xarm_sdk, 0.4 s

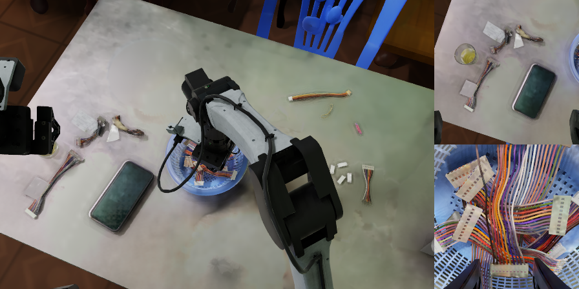R 339 -25 45, -7 1 -100, 91 -41 -7, 41. L 268 273 318, 46 -1 -89, 0 -100 2, 98. Camera 0 -42 872, 42 2 -91, 4 -100 0
right.set_servo_cartesian([339.3, -25.4, 44.6, -176.2, 1.2, 65.5])
right.set_gripper_position(351)
left.set_servo_cartesian([267.6, 272.9, 318.4, 179.0, -27.6, 0.4])
left.set_gripper_position(850)

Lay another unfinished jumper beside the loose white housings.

right.set_servo_cartesian([339.3, -25.4, 44.5, -176.2, 1.2, 65.1])
right.set_gripper_position(305)
left.set_servo_cartesian([267.7, 272.8, 318.6, 178.9, -27.7, 0.4])
